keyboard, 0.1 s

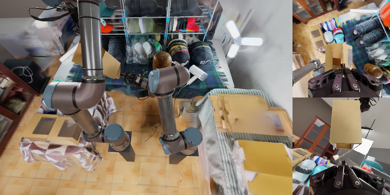R -212 818 723, -93 -13 35, 37 -48 80, 1. L -336 481 700, -1 100 0, 43 1 90, 3. Camera 1073, -2 85 53, 100 3 0

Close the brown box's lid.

R> a3 x1 L> x3
